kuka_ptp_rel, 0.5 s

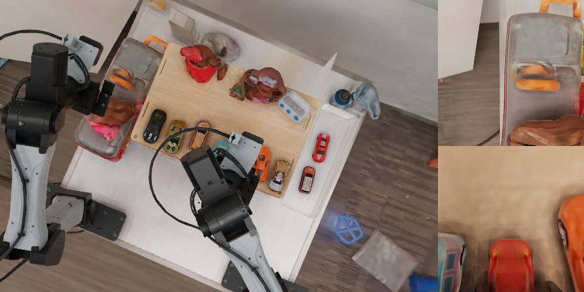R joints 49 81 90 -81 21 46, 230 -57 268, 46 -2 -89, 0 -100 2, 30. L joints 13 76 97 -84 7 12, 274 273 313, 46 -2 -89, -1 -100 1, 97. Camera 181 -43 1567, 5 2 -100, 38 -93 0

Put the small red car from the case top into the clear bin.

R: PTP_REL {A1 0.15, A2 0.11, A3 0.06, A4 -0.14, A5 0.01, A6 0.04}
R: GRIP(0.0)
L: GRIP(97.9)
